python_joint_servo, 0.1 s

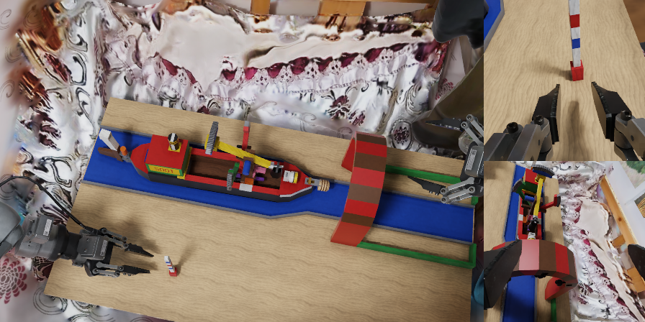R joints 70 4 -97 106 54 -3 -49, 492 -212 470, 47 73 -50, 87 -26 43, 91. L joints -14 -20 86 -78 -57 -34 66, 368 254 174, -7 -84 -53, -100 9 -3, 28. Camera 106 59 1290, 40 1 -92, 3 -100 0
right.servo_j([1.220, 0.078, -1.700, 1.847, 0.937, -0.056, -0.855])
right.gripper.move(0.091)
left.servo_j([-0.251, -0.352, 1.492, -1.353, -0.989, -0.589, 1.149])
left.gripper.move(0.028)

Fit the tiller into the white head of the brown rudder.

left.servo_j([-0.130, -0.400, 1.425, -1.256, -1.094, -0.673, 1.227])
left.gripper.move(0.026)
